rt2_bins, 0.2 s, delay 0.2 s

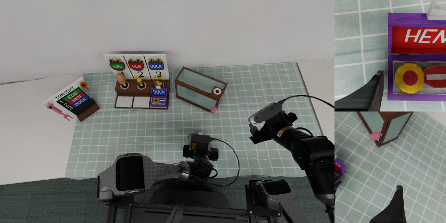R 217 -261 248, 60 10 -79, 48 -84 26, 65. L 168 -68 27, 50 -6 -87, -11 -99 0, 95. Camera 0 0 850, 39 10 -91, 2 -100 -9

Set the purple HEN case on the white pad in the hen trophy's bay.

0 128 128 128 128 128 128 87 129 128 128 128 128 128 13
